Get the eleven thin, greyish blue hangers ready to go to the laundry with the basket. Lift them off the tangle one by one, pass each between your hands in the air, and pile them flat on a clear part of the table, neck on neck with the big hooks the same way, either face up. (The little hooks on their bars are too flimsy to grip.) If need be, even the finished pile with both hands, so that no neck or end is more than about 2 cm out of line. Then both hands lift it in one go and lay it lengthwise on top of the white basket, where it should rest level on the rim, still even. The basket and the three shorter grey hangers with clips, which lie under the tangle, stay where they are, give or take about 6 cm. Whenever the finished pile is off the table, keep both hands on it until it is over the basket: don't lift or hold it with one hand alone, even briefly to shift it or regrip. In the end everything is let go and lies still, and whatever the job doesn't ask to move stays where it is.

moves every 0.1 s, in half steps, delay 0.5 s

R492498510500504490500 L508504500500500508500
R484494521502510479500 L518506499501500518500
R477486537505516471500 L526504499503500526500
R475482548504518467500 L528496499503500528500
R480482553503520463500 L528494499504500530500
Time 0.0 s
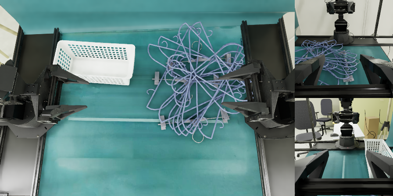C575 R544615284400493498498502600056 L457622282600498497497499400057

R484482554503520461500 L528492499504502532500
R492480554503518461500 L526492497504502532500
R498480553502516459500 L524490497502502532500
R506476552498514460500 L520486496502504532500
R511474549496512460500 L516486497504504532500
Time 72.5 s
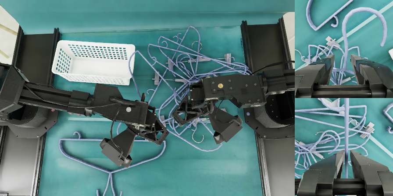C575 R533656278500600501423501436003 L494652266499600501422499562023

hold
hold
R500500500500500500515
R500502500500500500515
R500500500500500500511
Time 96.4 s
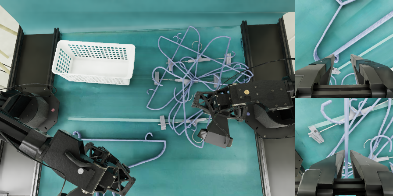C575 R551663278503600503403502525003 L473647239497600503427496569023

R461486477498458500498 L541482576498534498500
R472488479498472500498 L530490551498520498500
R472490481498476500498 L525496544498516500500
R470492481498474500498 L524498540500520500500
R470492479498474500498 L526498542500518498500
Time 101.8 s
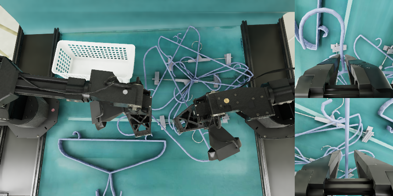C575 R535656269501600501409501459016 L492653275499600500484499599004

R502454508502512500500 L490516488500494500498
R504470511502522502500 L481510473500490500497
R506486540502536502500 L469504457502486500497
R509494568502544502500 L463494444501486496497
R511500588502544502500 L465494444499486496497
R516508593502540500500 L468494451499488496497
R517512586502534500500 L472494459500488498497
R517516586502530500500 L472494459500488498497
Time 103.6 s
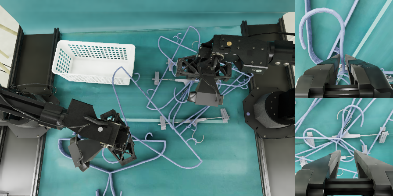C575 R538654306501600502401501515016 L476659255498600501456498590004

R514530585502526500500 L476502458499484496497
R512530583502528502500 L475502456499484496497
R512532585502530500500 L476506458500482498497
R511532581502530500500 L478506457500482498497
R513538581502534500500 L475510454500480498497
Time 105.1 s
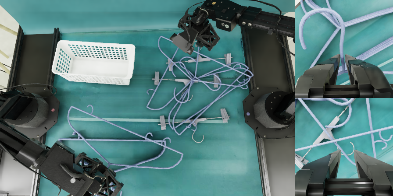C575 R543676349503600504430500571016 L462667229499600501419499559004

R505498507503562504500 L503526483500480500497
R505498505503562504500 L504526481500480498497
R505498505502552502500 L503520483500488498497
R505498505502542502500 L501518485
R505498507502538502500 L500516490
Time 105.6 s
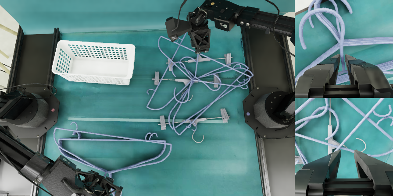C575 R544677351504600503486498599016 L460674222498600501407498537004

R505496507502536502500 L500516490500498498497
R505496507502536502500 L498516490
R505496507502532502500 L497516493500498498497
R506496509502520502500 L497512493
R503498507502510502500 L497506494
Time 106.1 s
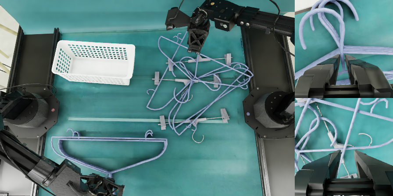C575 R544677351503600503525497597016 L461679220498600501404498527004

R503498507 L497502494
R505496507 L497502494
R505496507 L499502494
R505498507 L497502494
R505498505 L497502496
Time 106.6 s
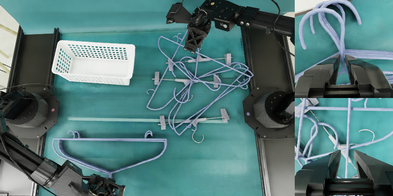C575 R544677351503600502545496589016 L461682219499600501403499526004

R505496503 L499500496
R502498502
hold
hold
hold
hold
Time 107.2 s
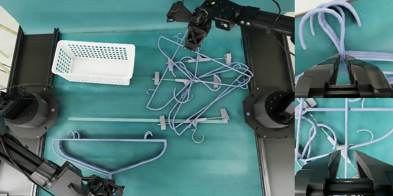C575 R544677352503600503546496589016 L461682219499600501403499526004

R504524499 L500512502
R506550499 L500524502
R506570501 L500532502
R506584499 L501534504
R506572499 L498526502
R504556497 L500520502500502500497
R506536497 L498512502
R506522497 L501506504
R504516497 L501502504
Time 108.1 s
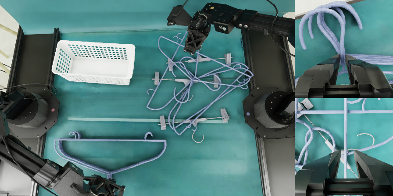C575 R545684352501600504546495589016 L461686219499600501403499526004

R506514497
R504514497
R506512497
R506510497
R504506499497500496484 L498502502500500502514
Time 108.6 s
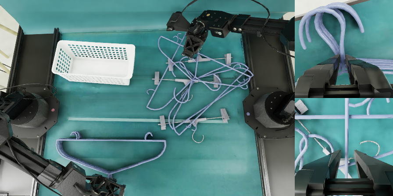C575 R545691353501600504546495589016 L461689219499600501403499526004

R500504500500500498484 L500502502500500500513
R498500500500500500494 L500500500500500500509
hold
hold
hold
R498480500 L502480500500500500509
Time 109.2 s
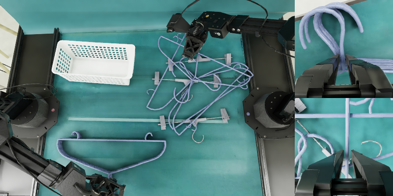C575 R546693352503600503547496588003 L460689219499600501404499527015

R498460500 L500460500500500500509
R496436501 L504436499498500498505
R492414500503502504498 L511414494
R486406492 L516404497495500495500
R481408485501504504498 L516404501
R472412473501504506498 L522404506497502496500
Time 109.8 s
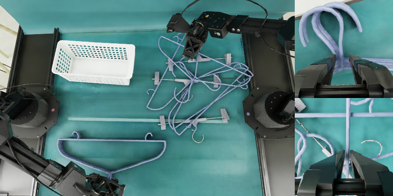C575 R546692352505600502547496588003 L459689220497600503404496527023

R464418462501504506498 L523406512497502496500
R456426453501502506498 L525408516495504495500
R452430450501502506498 L528410521495504495500
R449438447 L534412526495504495500
R448444443501502506498 L537416532
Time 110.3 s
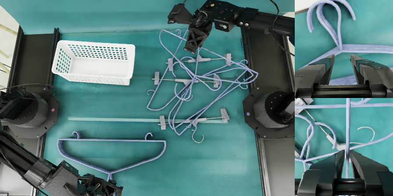C575 R545677350505600501550497587003 L460673220497600503404496528023

R446452439 L540420537497502496500
R445454437499502506498 L542424541497502496500
R445460437 L546432546497504494500
R443464438 L549440552497504494500
R443472436501500504498 L551448555497504494500
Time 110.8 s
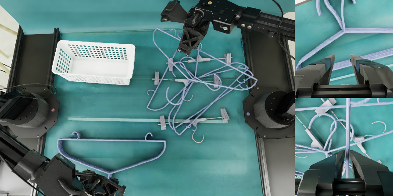C575 R537666340504600500553497585003 L465658225497600502405496532023

R442478434498500502498 L554454557
R444484433498500502498 L554466559497502496500
R444486433 L556474559
R444488433500500502498 L556480559500502498500
R444488433 L554484559
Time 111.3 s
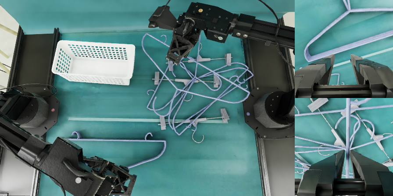C575 R526659328502600500556499583003 L473646235497600502407497536023

R461488455 L536488540
R466490460498500502498 L533490536500500498500
R469492463 L533492532
R468492461 L533494534499502496500
R473492464 L526492530
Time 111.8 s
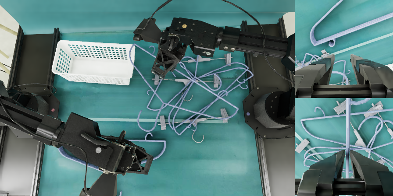C575 R515657315502600500558499582003 L484642248497600501408497539023

R478490470 L523490524
R481492475 L522492520
R481492477 L520492519
R483490477 L518492517
R483492477 L518492517
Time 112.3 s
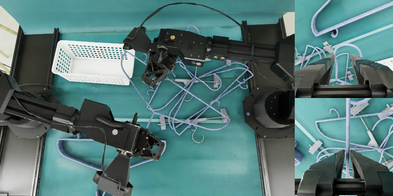C575 R509657309502600499558499581003 L490643255497600501408497540023

R483490477 L518490517500500498500
R486490478 L515492515
R491492483 L512492512
R494490489 L510492508
R494490489 L507488505
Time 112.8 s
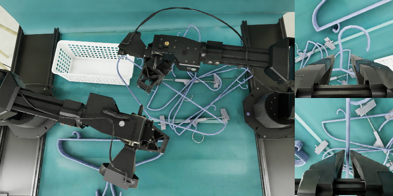C575 R506657306502600499558499581003 L492643257498600501408497540023

R494490489 L507488505
R496490489 L507490505
R497494493 L505488503
R497494494 L505494503
R498494498 L502496502
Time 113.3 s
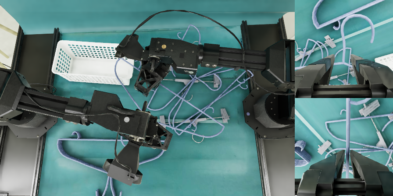C575 R504657304502600499558499581003 L494643259497600501409497540023

L502496502
L500496502
hold
hold
hold
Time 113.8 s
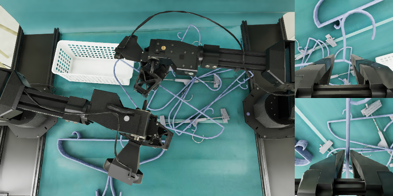C575 R504657303502600499558500582003 L495642260498600501408498540023

hold
L501518504
L502538508
L500554512
L500558510500498500500
L497548505
L496538501
L494524501
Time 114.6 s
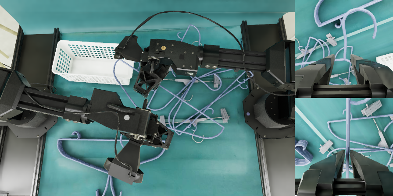C575 R504657303502600499558500582003 L495644260499600501408499540023

L494514501
L494510501
L494508501
L494508501
L494508501
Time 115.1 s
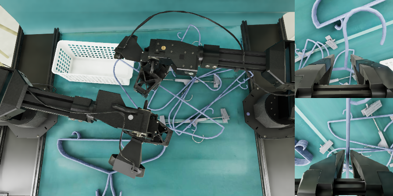C575 R504657303502600499558500582003 L496652261500600501408500540023

L498504500
L498502500500498500477
L498502500500498500477
L498500500500500500489
hold
hold
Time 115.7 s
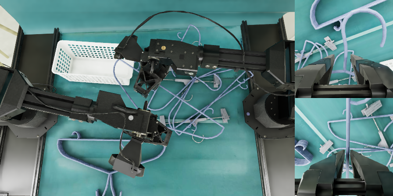C575 R504657303502600499558500582003 L495653262499600501408499540023

hold
R500500500500502500515
R500500500500502500515
R500500500500502500511
hold
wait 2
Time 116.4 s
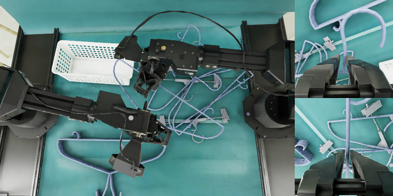C575 R504657303502600499558500582004 L495654262499600501408498539004

hold
R500474500 L500506500
R500448500 L502516500
R502456502500510500500 L490516488500496500497
R503474506502522500500 L479512476500494502497
R509492517502532500500 L468508459500492502497
R513498526502538498500 L463506446500492500497
R522504543504542497500 L458508439500492500497
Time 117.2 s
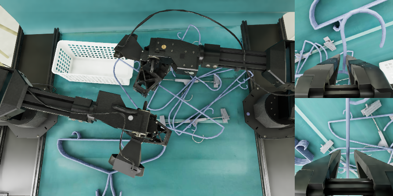C575 R503654303501600499558500581016 L495654262499600501408499539004

R529514556503544495500 L458508439500492500497
R535522565505542495500 L458512441500490502497
R538528570503542495500 L456514441500490502497
R540532572504540497500 L457514443500490500497
R541532574504538497500 L456514441500490500497
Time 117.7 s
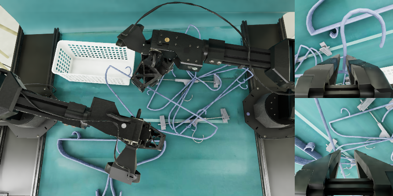C575 R505649305501600499576500565016 L489656255499600501405499532004

R540534572506536497500 L459514443500488500497
R542536569503536495500 L459516443500488502497
R541540567503536495500 L459520445500486502497
R542540569503536495500 L459524443500486502497
R542542569504534497500 L460528442500486500497
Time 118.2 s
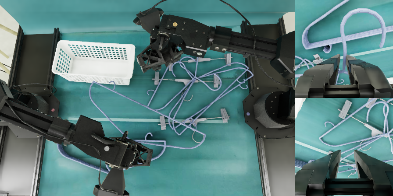C575 R512653319502600501593498538016 L481658244500600501403499523004

R539544568504534497500 L462530442500484500497
R541548565503536495500 L463532446500482502497
R541552563503538495500 L466538448500480502497
R540560560503540495500 L468548451500478502497
R537566554503538493500 L473554456503480504497
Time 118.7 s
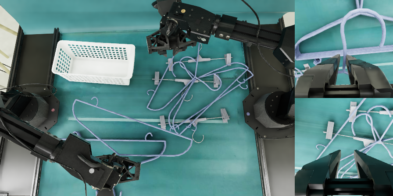C575 R520659333503600503599497511016 L473662233499600501401499510004

R530558537500526492500 L480546471503486504497
R526554528500524492500 L485546476503488504497
R522556520501524494500 L488548480503488504497
R522554520501524494500 L488548482503488504497
R519546517499516494500 L489540484503492504497
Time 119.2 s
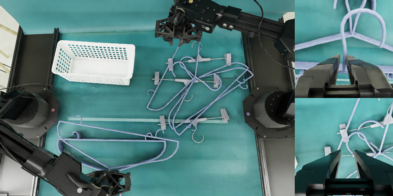C575 R526665346502600506598499481016 L467668223501600500400501492004

R518544511498514492500 L490538490503496504497
R518542507498512492500 L492536491
R515542505498512492500 L492536491
R515540505498512492500 L490534492503498504497
R517540505498512492500 L488534492
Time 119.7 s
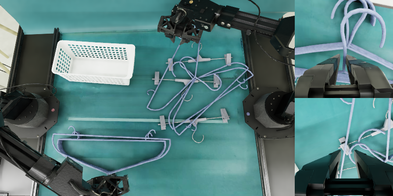C575 R528670350503600508594500466016 L466673220501600500401500483004

R517540505498512492500 L491532494
R515534505499508494500 L491528494
R516532501497504493500 L491522494
R516528501497500493500 L491518496
R516528501497500493500 L491518496
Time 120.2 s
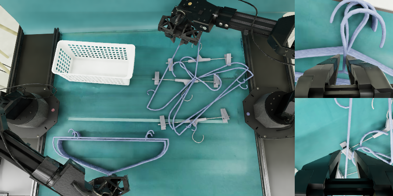C575 R529674352504600509590500456016 L465678219500600499402500480004

R514528499497500493500 L491518496
R515526501497500493500 L493512495
R511520502497500494500 L496508499
R508512500
R506506499
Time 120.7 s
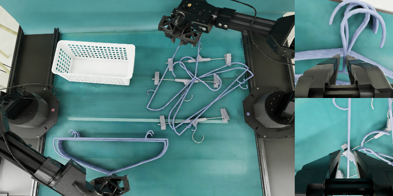C575 R529675352504599509589501454016 L465679219500600500402500480004

hold
hold
hold
hold
R500524500 L500512500
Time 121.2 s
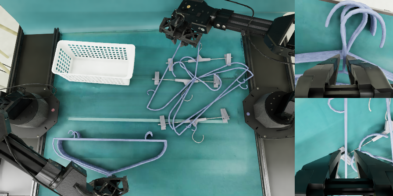C575 R531678352507599508588497453016 L464681218499600501402499481004

R500550500 L500524498
R500568500 L500530498
R500574500 L500532498
R500558500 L500524498
R500542500 L498518498
R500520500 L500508498
R500506500
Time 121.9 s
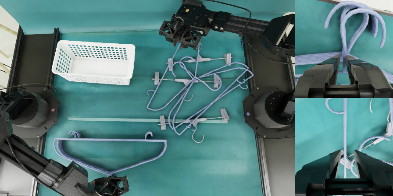C575 R531685352507599507589497454016 L464684218499600501402499481004

hold
hold
hold
hold
hold
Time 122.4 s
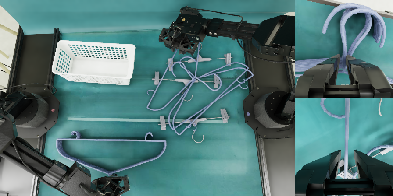C575 R531693352507599507589497455016 L464688218499600501402499481004

R498500500500500502484 L498500498500500500514
R498498500500500502484 L500498500500500500512
R500498500500500500495 L500500502500500500509
hold
hold
hold
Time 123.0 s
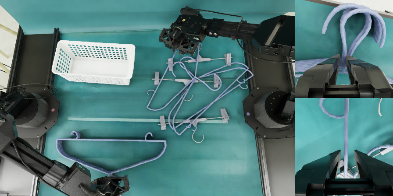C575 R531694352507599507589497454006 L464688218499600501402499481006

R498478500 L500480502500500500509
R498460500 L500460502500500500509
R496434501 L502434500500500500505
R488414500 L509412496
R482406493503498506498 L514404497495504495500
R477410486 L516402499495506495500
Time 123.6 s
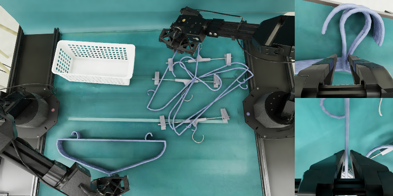C575 R531694352508599507589497454003 L464688218499600501402499481017

R479414477503508506498 L521404504495506495500
R480416469502516508498 L524404510497506496500
R487422462502528510498 L532406516497506496500
R490428457502536510498 L535406522495508495500
R488436447502538510498 L540410529495508495500
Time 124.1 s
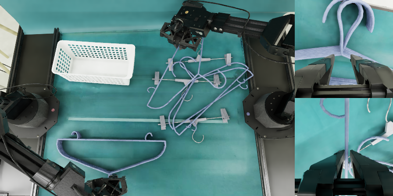C575 R532681351509599506588495452003 L463675219497600502401497483023

R486442438500538508498 L543414533495508495500
R484454428498536509498 L546422538497508496500
R483460422497534507498 L551426543497508494500
R480468418497530505498 L556436548497508494500
R478474417499528504498 L558446550497508496500
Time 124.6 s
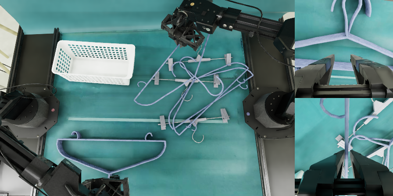C575 R530667344506600506574499432003 L468659223497600502401497490023

R478478417499526504498 L561460553498508498500
R476482417499524504498 L562470555498506498500
R476486417497522505498 L563476555498506498500
R476488419496522503498 L564482557498506498500
R474490417496520503498 L564486557498506498500
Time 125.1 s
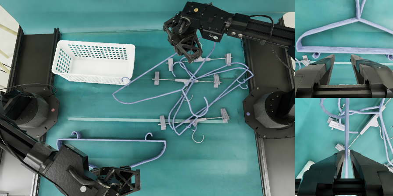C575 R527659329503600503551501414003 L477646231498600502400498499023

R472492420496518503498 L562490557498506498500
R479492443498510502498 L542492539
R478492451498508502498 L535492532
R479492455498510502498 L531494525497502496500
R479496453498508502498 L532494527
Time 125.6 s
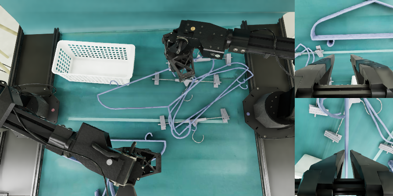C575 R522657313502600502532501405003 L490643243498600502400498505023

R482500461498504500498 L525492524497502496500
R483500465498504500498 L518492517
R484502470 L509490506
R485502472498504500498 L506490501
R485502472 L507490503
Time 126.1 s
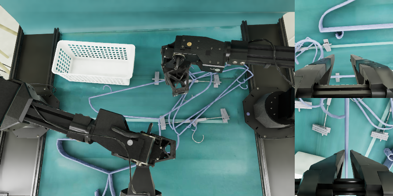C575 R519656302500600501522501402003 L497643250498600501400498508023

R487502474498502500498 L507488503
R487504474500502500498 L507490503
R489502476 L505492503
R490502481 L503496504
R491502487
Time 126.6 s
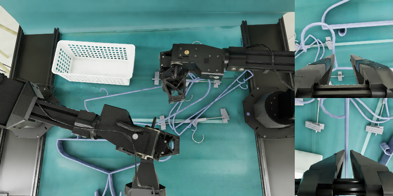C575 R517656298500600501518501402003 L498643251498600501400498508023

R492502491
R492504491
R494500491
R497502494
hold
